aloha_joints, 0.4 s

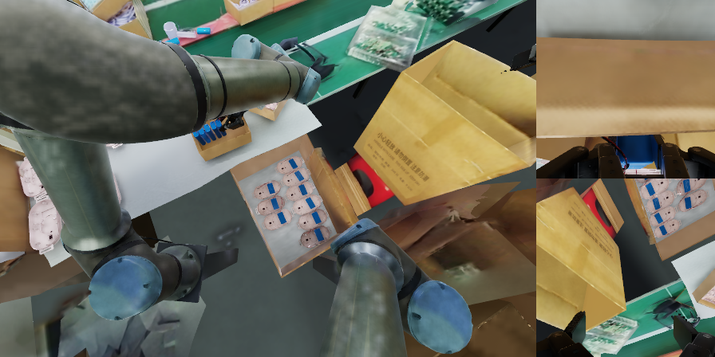R joints 44 -127 110 -95 -70 -40, 374 -368 436, 49 0 -87, 2 100 1, 88. L joints 55 -53 87 -77 -68 -163, 512 232 56, -36 69 -62, -88 -48 -2, 36. Camera 110 5 646, 32 5 -95, 7 -100 -3
[0.958, -0.917, 1.515, -1.335, -1.194, -2.846, 0.41, 0.765, -2.220, 1.927, -1.663, -1.220, -0.697, 1.00]

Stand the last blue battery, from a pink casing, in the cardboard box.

[0.958, -0.923, 1.494, -1.309, -1.199, -2.840, 0.80, 0.765, -2.220, 1.927, -1.663, -1.220, -0.697, 1.00]
